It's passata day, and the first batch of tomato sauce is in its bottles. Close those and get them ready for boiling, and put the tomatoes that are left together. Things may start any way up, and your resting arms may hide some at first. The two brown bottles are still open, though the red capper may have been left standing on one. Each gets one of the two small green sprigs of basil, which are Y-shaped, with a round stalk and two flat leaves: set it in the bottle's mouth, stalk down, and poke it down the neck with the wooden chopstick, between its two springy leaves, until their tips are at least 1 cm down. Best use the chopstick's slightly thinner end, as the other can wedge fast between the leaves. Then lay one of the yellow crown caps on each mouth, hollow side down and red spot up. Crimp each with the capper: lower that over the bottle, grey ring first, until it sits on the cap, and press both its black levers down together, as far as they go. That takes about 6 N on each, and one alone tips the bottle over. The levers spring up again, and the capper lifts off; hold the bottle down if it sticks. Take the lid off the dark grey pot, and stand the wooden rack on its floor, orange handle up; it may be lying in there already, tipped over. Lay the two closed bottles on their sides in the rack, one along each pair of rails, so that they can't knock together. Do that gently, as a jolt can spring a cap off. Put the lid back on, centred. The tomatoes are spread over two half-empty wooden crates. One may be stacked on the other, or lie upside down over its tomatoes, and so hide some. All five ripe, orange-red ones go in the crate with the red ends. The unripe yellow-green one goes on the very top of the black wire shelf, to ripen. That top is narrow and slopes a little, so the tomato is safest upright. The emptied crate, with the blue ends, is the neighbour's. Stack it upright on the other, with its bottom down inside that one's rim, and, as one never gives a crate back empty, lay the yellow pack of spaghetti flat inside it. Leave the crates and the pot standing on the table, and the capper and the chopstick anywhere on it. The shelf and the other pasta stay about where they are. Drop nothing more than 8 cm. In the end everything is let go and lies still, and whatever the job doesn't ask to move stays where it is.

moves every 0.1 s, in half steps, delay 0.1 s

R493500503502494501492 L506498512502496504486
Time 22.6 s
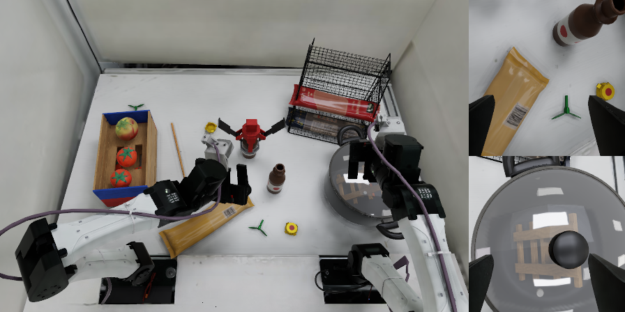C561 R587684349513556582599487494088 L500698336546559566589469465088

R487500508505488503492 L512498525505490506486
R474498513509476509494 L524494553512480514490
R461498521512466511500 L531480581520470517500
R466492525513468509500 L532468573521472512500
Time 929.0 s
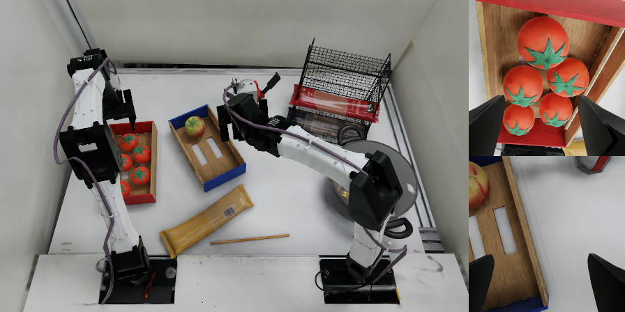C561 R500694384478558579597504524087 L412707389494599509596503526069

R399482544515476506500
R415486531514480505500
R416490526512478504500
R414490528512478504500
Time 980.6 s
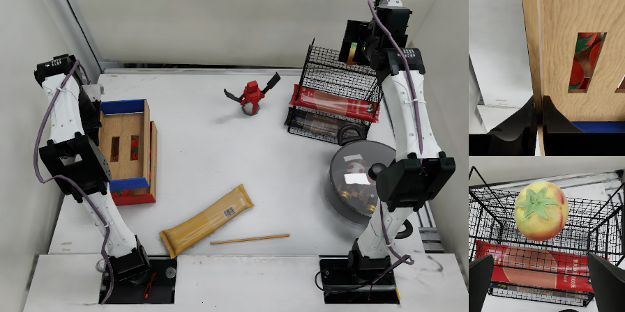C561 R584654420513546588599502485087 L399697370493600503599506509005

L492524494491502499496
L493524495493502500496
L493524495493502500496
L492524494493502500496
L492524494491502499496
L493524493491502499496
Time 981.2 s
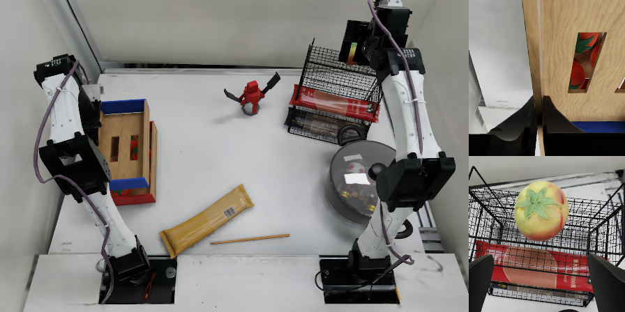C561 R584654420513546588599502485087 L399697371493600503599507508005

L493524493491502499496
L493524493491502499496
L493524493491502499496
L493524493491500499496
L493524493491500499496
L495522494491500499496
L496520492491500499496
L496520492493500500496
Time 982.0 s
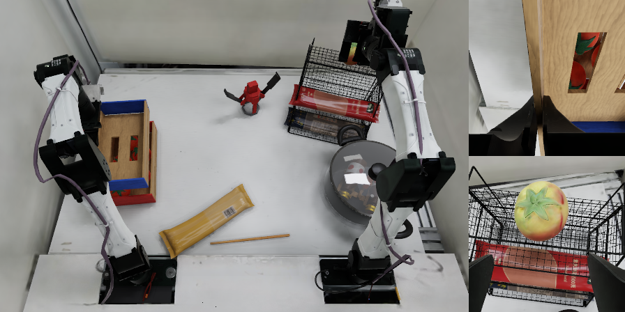C561 R584654420513546588599502485087 L398697371493600503599506508005

L496518492493500500496
L496518492493500500496
L496516492493500500496
L496516492493502500496
L496516492493500500496
L496516492493500500496
L496516492493500500496
L496516492493500500496
L496516492493500500496
L497516493493500500496
L496514495
L498508496
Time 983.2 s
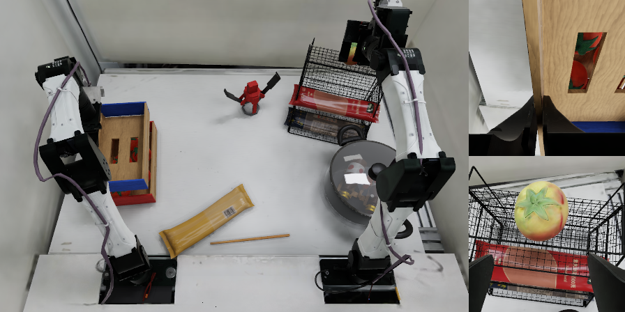C561 R584654420513546588599502485087 L398699370493600500599507508005

L498504499
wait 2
L500506497
L500510497
L500516497
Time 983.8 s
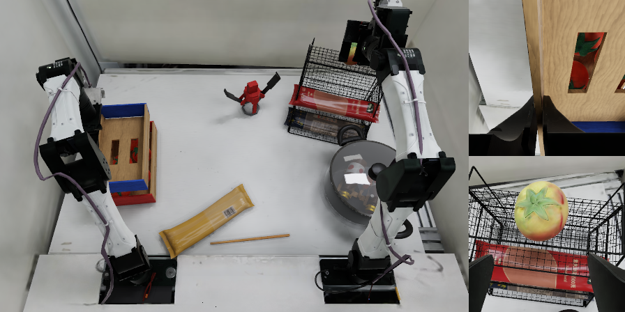C561 R584654420513546588599502485087 L398700370493600499599507508005

L500516500
L499516502
L498514503
L498512503
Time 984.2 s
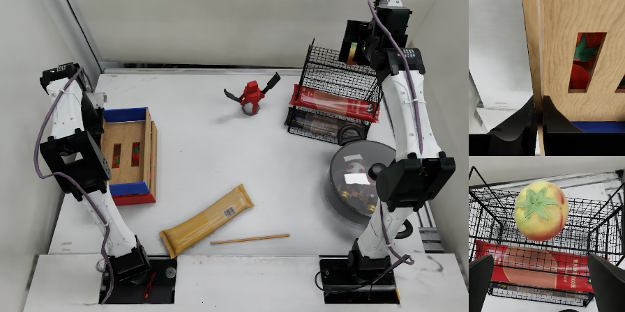C561 R584654420513546588599502485087 L398704369494600497600506508005

L498510503506500502496
L498504503506500502496
L498502503506500502496
L497502500505500503496
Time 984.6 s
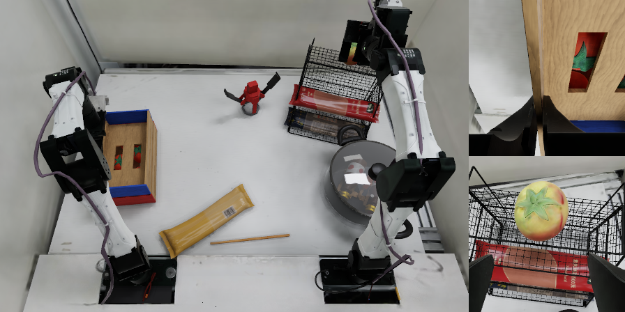C561 R584654420513546588599502485087 L398708370495600497600505508005

L497502500
L497502500505500503496
L497506500
L497506500
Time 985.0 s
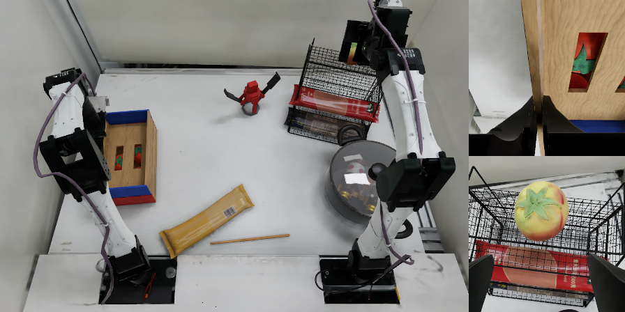C561 R584654420513546588599502485087 L398708370496600498600504508005

L497506500
L497506500
L497506500
L497506500
L497506500
L497506500
L497506500
L497506500
L497506500
L497506500
L497506500
L497506500500500503509
L497506500
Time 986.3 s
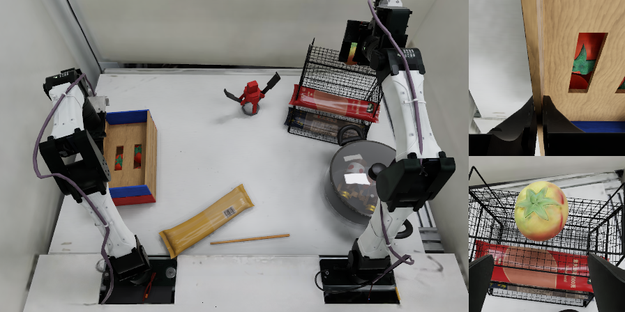C561 R584654420513546588599502485087 L398708370495600499600505508005

L497506500
L497506500
L497506500
L498504499
L498502496
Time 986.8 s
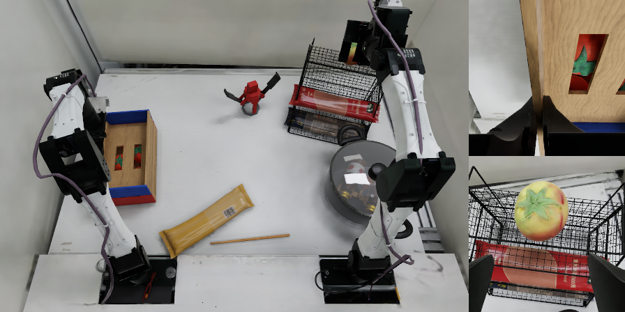C561 R584654420513546588599502485087 L398709369495600499600505507005

L499498492
L498496489
L499492487
L500490486
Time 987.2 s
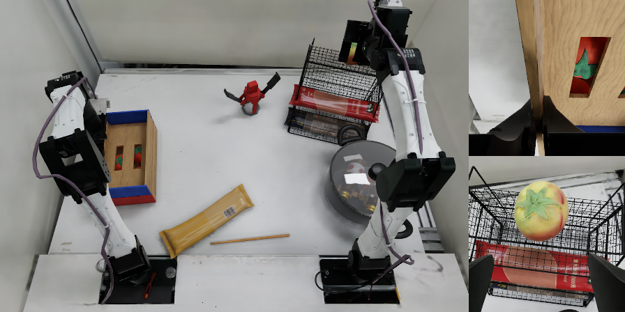C561 R584654420513546588599502485087 L398710369495600500600505507005

L500490486
L499490487
L499490487
L500490486
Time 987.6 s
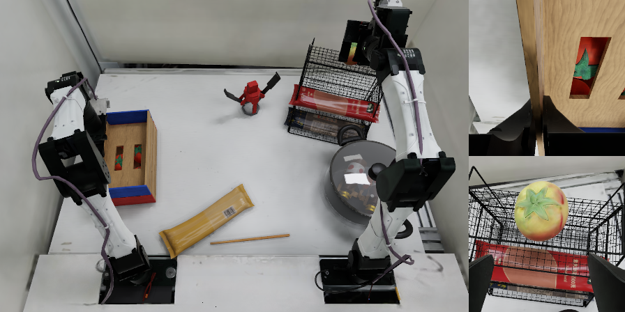C561 R584654420513546588599502485087 L398710369494600501600506507005

L500490486
L499490487
L499490487
L500490486
L500490486
L500490486
L500490486
L500490486
L499490487
L498490489
L499490492
L499490492
L503492492
L506492495
L511492495
L515492496
L517492497
L519492497
L520492499
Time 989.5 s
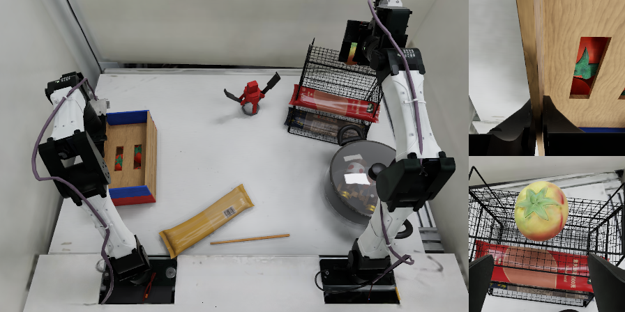C561 R584654420513546588599502485087 L398710368494600501600506508005

L522492500
L522492500
L520492502
L514492500
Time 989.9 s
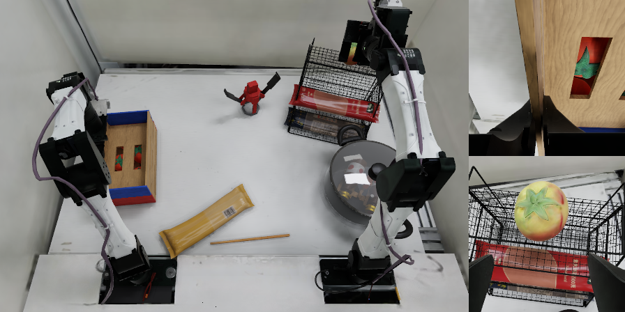C561 R584654420513546588599502485087 L399710368493600500599507508005

L510492500
L508492499
L506492499
L506492499
L510492500
L510492500
L510492500
L510492500
L510492500
L510492500
L509492501
L507494500
L506494499
L506492499
L506494499
L506494499
L506494499
L506494499
L506494499
L504494501
L504494501
L504494501
L504494501
L504494501
L504494501
L503494500
L502494501
L500496503
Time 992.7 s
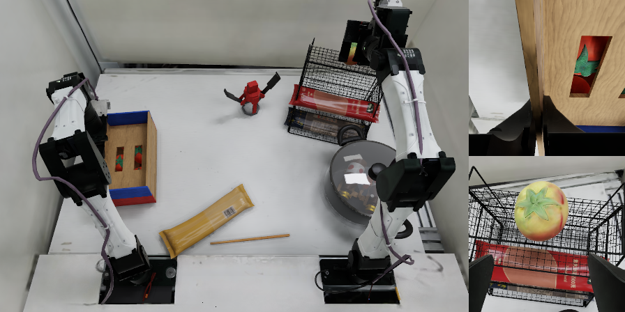C561 R584654420513546588599502485087 L399710368494600499599506508005

L500496503
L499496504
L499496504
L499496504
L499496504
L499496504
L499496504503500502519
L499498504503500502519
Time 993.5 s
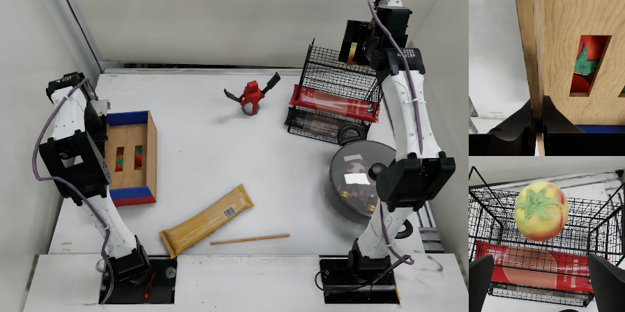C561 R584654420513546588599502485087 L399710367494600498599506508007

L497500508504500501514
L495504514
L493508517506500502500
L492510519506500502500
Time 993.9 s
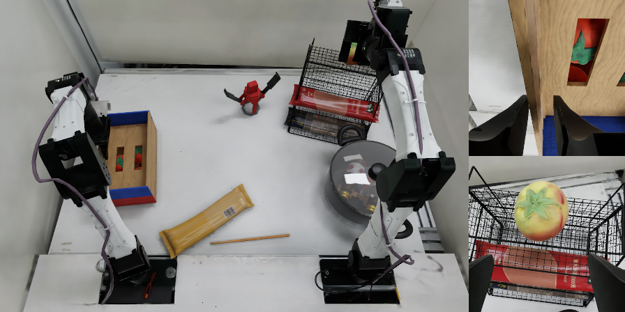C561 R584654420513546588599502485087 L400708365495600497600505508024

L492510519508500503500
L491510520508500503500
L491510520508500503500
L492510519508500503500
L492510519508500503500
L492510519508500503500
L493510517506500502500
L493510517506500502500
L493510517506500502500
L493510517506500502500
L493510517506500502500
L493510517506500502500
L494508513
L497508508
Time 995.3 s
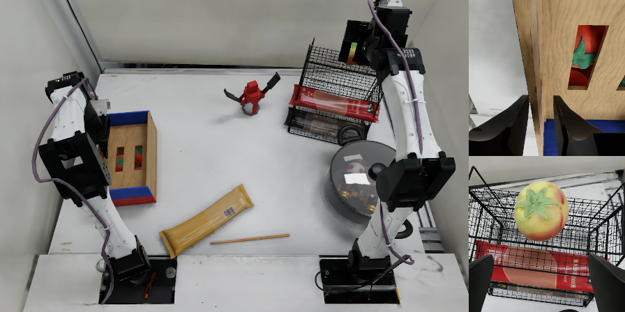C561 R584654420513546588599502485087 L400709367494600499600506508024

L498506503
L499506502
L499506502
L499506502
L499506502
L499506502
L499506502
L499506502
L499506502
L498506499
L498506499
L498494499502500501500
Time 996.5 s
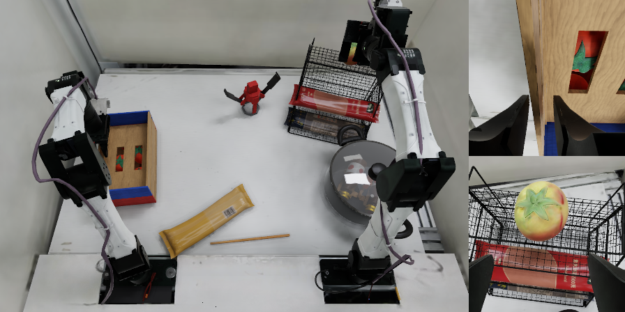C561 R584654420513546588599502485087 L399709368494600500599506508024

L498482496507500500500
L498456496514500500500
L496430495524500500500
L499406494532502500500
L496396492536502501500
L514406483530508499540
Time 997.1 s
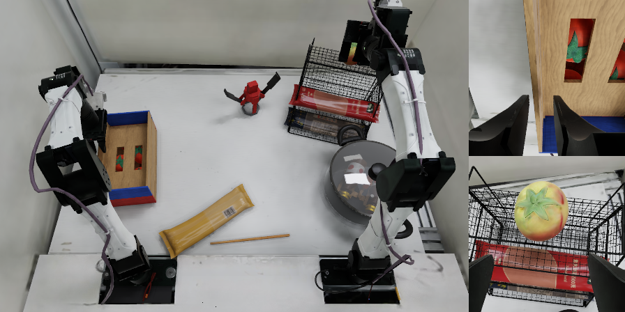C561 R584654420513546588599502485087 L400700368494599512599505509024

L534420475526516498540
L561446462514526498540
L576470451505530496525
L591488447498536496521
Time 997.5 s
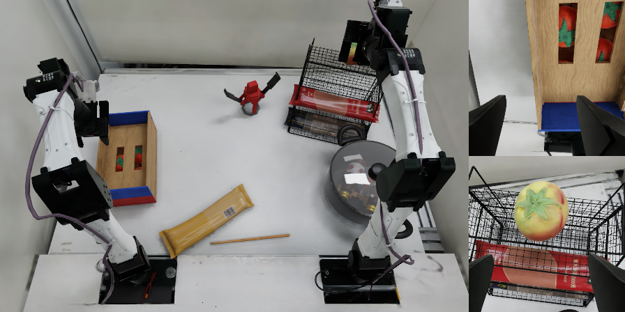C561 R584654420513546588599502485087 L404687365493596527600506505072

L591498447495536497510
L587498446497534498500
L583496444496534499500
L559498458496526499500
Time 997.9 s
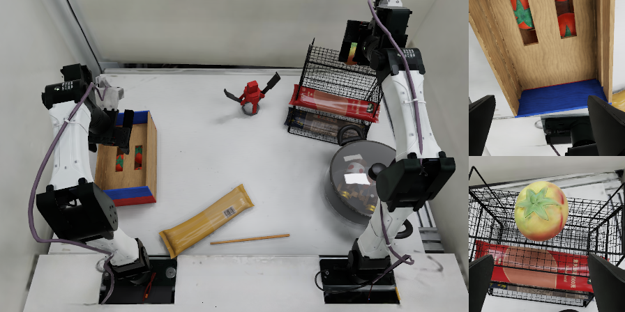C561 R584654420513546588599502485087 L418685358499596528599505487087

L559498458496524499500
L561502455494526498500
L575502445493530500500
L559500454496524499500
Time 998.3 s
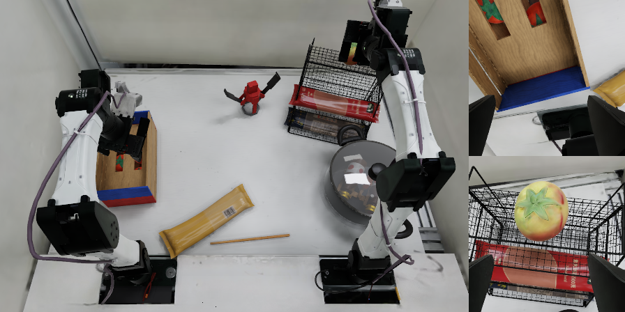C561 R584654420513546588599502485087 L428684352503596528596505474087

L557506454496522499500
L558516452494522501500
L570524449492526501500
L577532449494526501500
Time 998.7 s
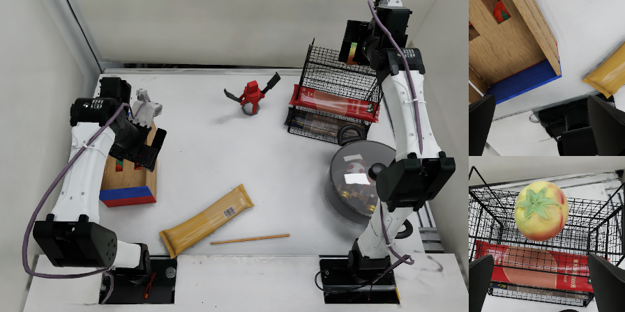C561 R584654420513546588599502485087 L438684346508596527591504459087

L568540452496522502500
L563548456499520502500
L543536477500512503500
L544536482503512502500
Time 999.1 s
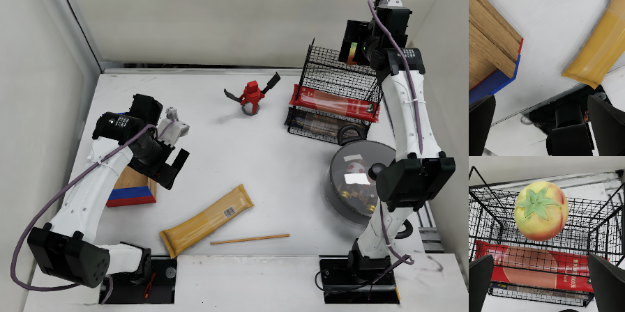C561 R584654420513546588599502485087 L450689337513597522583502444087

L549540483505512503500
L560550474503518502500
L548538480503514502500
L548536484504510501500
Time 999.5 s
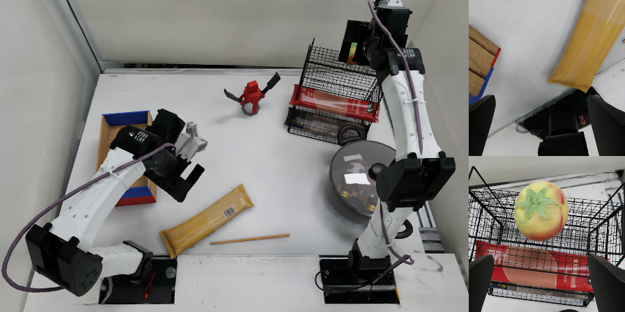C561 R584654420513546588599502485087 L459694332515597520575502434087

L550540484506512502500
L560550474506516502500
L548540480504514501500
L548540484504510501500
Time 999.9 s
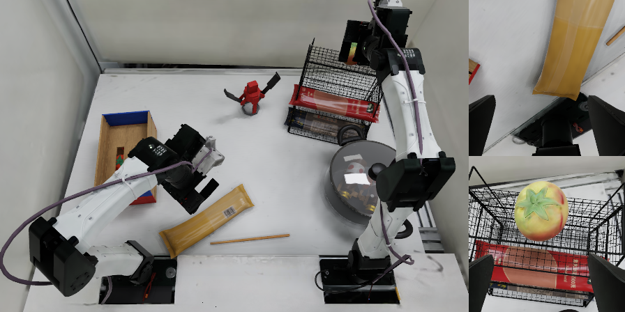C561 R584654420513546588599502485087 L467699328517597519569502428087

L550540488507510500500
L554548482506512502500
L546544483503510502500
L531548497502504504500
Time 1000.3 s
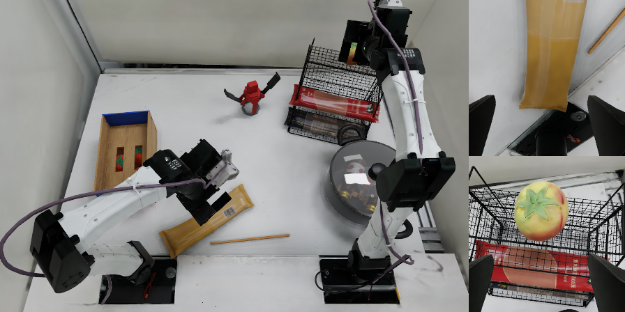C561 R584654420513546588599502485087 L476704323521596518560502420087

L520548507
L514550508502500504500
L512546504
L511538505
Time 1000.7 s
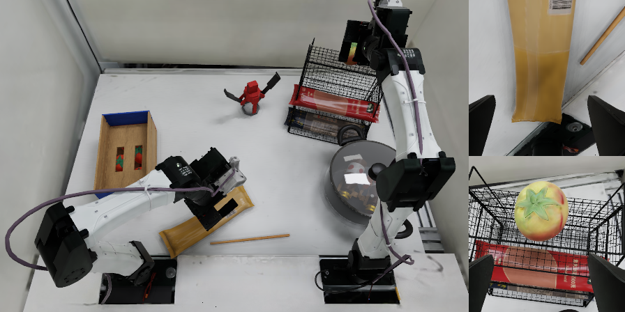C561 R584654420513546588599502485087 L479710322521596517558502419087

L509532504
L507530505
L503532507
L500534507
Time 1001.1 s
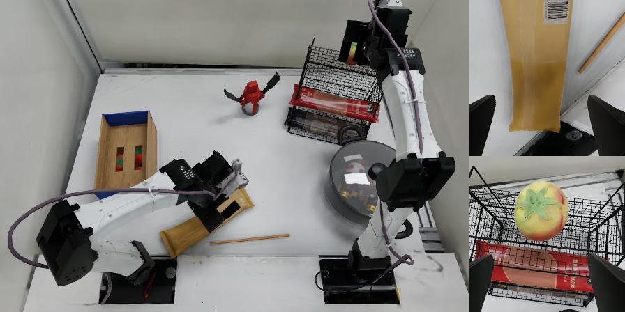C561 R584654420513546588599502485087 L481712322522596518558502418087

L498536506
L498530506
L497524505
L497518505
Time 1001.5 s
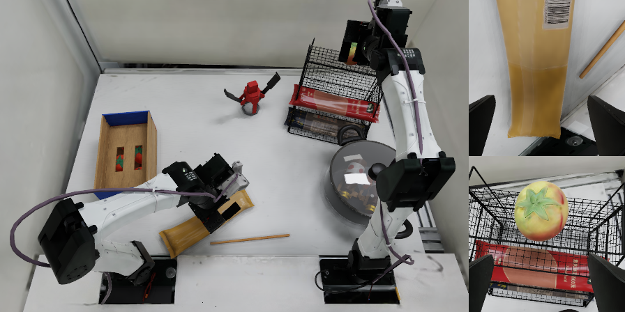C561 R584654420513546588599502485087 L481715322522596518558502418087

L495518504
L493518503501498506500
L493518503501498506500
L493516503501498506500
L493516503501498506500
L493516503501498506500
L493516503501498506500
L493516503501498506500
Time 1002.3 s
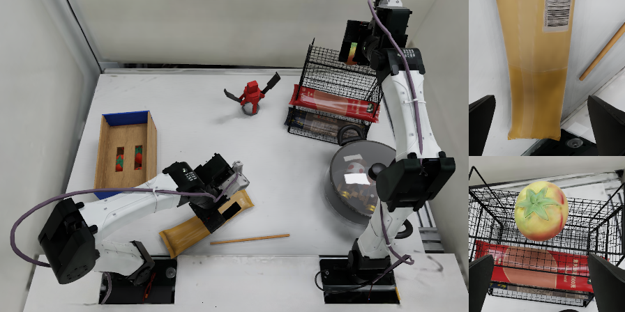C561 R584654420513546588599502485087 L481715322523596518558502418087

L493514503
L496510502
L499506502
hold
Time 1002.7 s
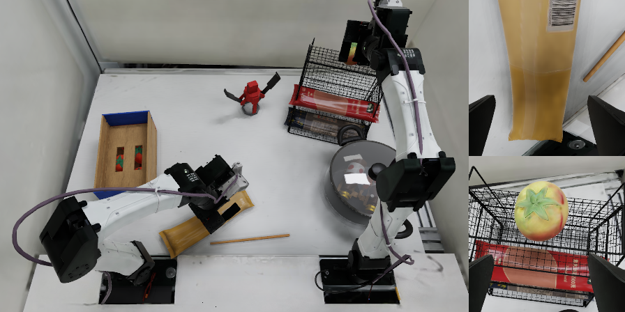C561 R584654420513546588599502485087 L480717322520596518558503419087

hold
hold
hold
L502516501
L502532504
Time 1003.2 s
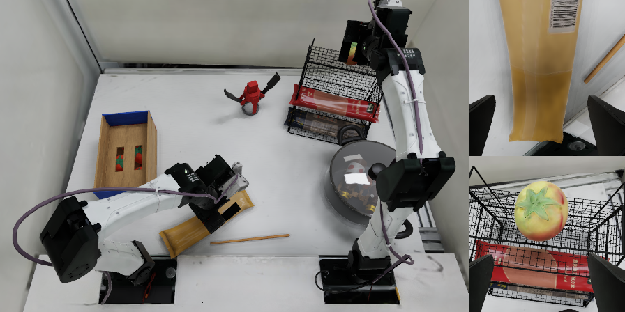C561 R584654420513546588599502485087 L481717322520596519558504419087

L504548505500502500500
L506548509
L511540512
L511528515503504495500
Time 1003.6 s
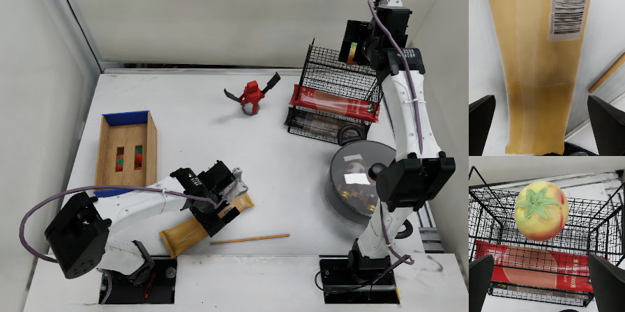C561 R584654420513546588599502485087 L480725322518597517558503419087

L512522514503504495500
L509518511503504495500
L508516510502504497500
L506516509
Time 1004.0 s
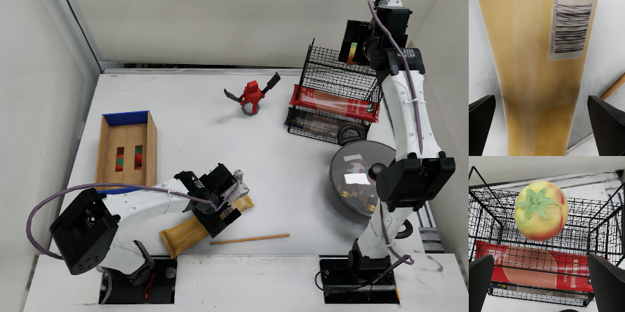C561 R584654420513546588599502485087 L481728323519597518558504419087

L506510509
L503512507
L503512507
L501510506
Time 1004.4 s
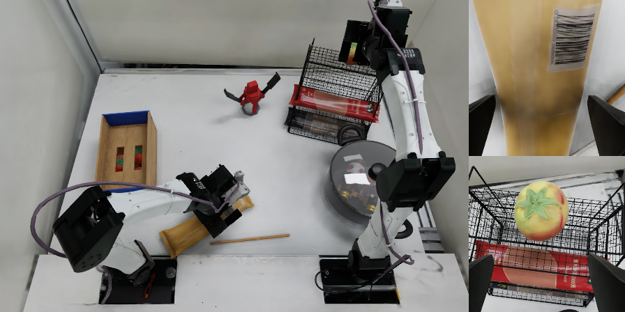C561 R584654420513546588599502485087 L482731323519596518558504419087

L501506506
L501502506
L501500506
L499500504
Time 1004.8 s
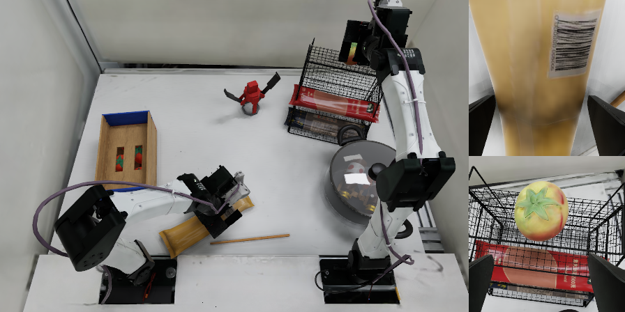C561 R584654420513546588599502485087 L482732323520596519558504419087

hold
hold
hold
hold
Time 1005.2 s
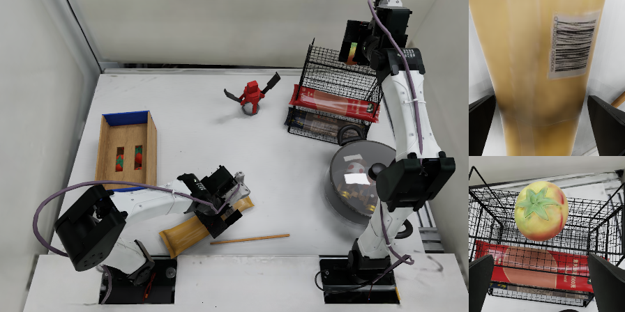C561 R584654420513546588599502485087 L482732324520596519557504418087

hold
hold
hold
hold
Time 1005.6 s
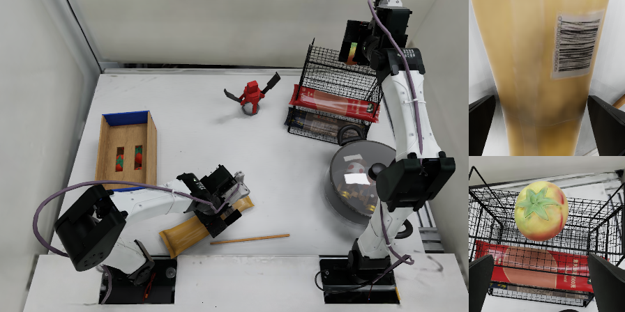C561 R584654420513546588599502485087 L482732324520596519557504418087

L501500498500500500460
L501500498500500500460
L501500498500500500460
L500500500500500500460
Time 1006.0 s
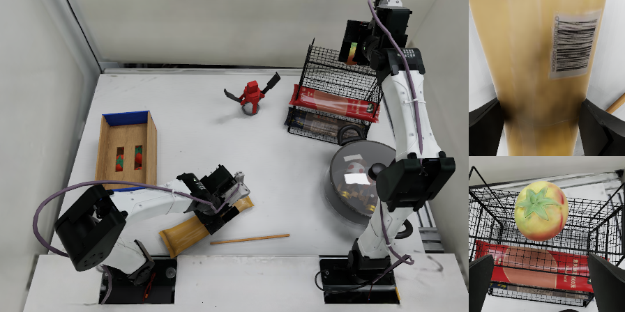C561 R584654420513546588599502485087 L482732324520596518556504418065

L500500500500500500460
L500500500500500500460
L500498500
L500496500
L500494500
L500490500
L500488500
L500484500
L500482500
L500478500
L500474500
L500472500
L500468500
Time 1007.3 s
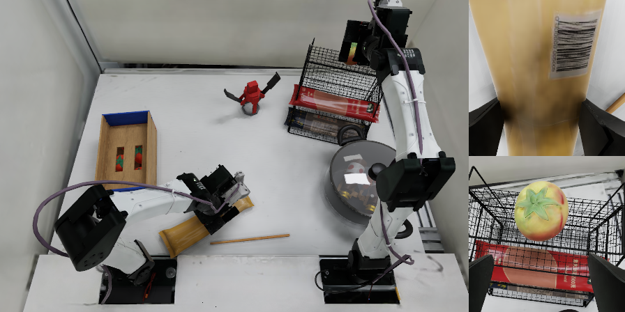C561 R584654420513546588599502485087 L481732324520596518556504418065

L502466501
L503460502
L508456503
L508442506503500495490
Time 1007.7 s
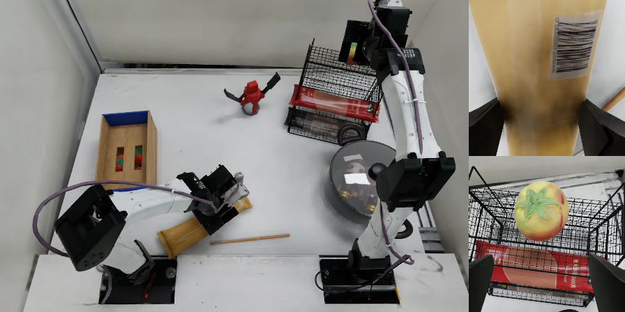C561 R584654420513546588599502485087 L480732323518597516556504417065

L511430508505500493490
L515418510509500491490
L518412513510500490490
L515412510509500491490
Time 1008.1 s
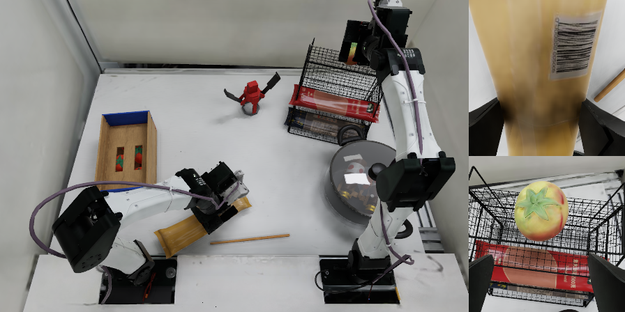C561 R584654420513546588599502485087 L480727323516597515556504417065

L513414506506500492490
L509426504505500493490
L508434503506500492490
L508446503506500492490
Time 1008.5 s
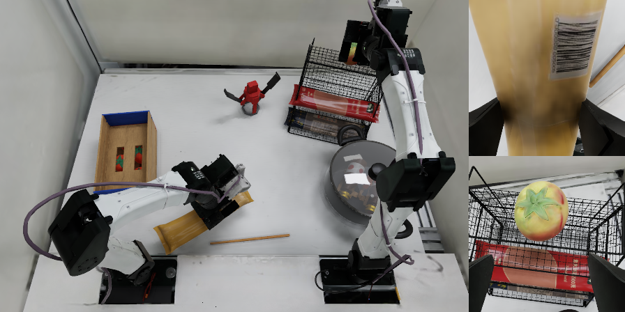C561 R584654420513546588599502485087 L481720323517597516556504417065

L509454504507500493490
L513458506509500491490
L514458508509500491490
L515458510510500490490
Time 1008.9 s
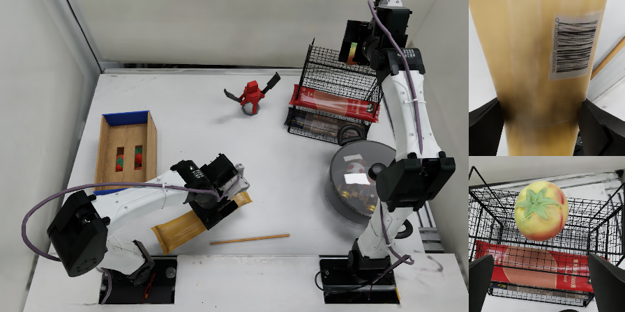C561 R584654420513546588599502485087 L480719322516598515556504417065

L515458510510500490490
L516460511510498490490
L516460511510500490490
L516460511510500490490
L516460511510498490490
L516460511510500490490
L516460511510500490490
L506448519510494490490
L496438527510488490490
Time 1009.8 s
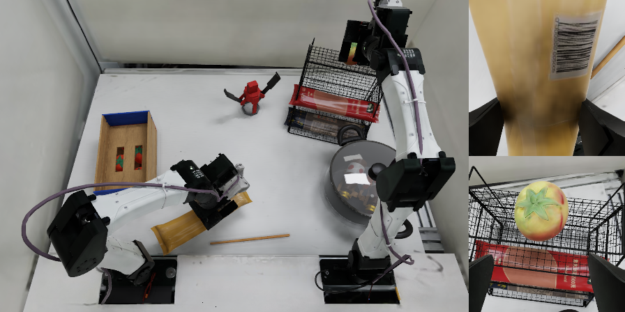C561 R584654420513546588599502485087 L479718322515598515556504417065

L473416542510478490490
L451398556510470490490
L435386562510464490490
L427382559510466492490
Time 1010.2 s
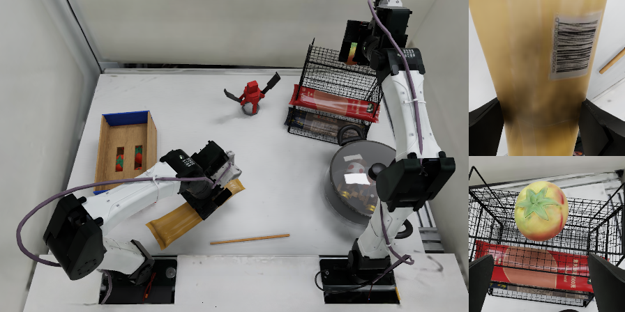C561 R584654420513546588599502485087 L474712329515597518566504425065

L426386550506468495490
L425388545505468496490
L423390544503468495490
L423394544502468497490
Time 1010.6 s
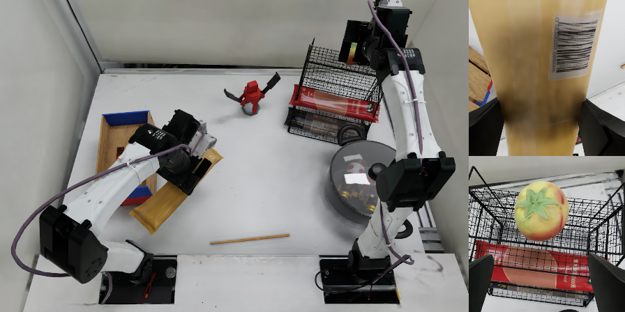C561 R584654420513546588599502485087 L462697339512596524581505441065

L427414542501470498490
L431432540501470498490
L451450524501480498490
L449468528502478497490
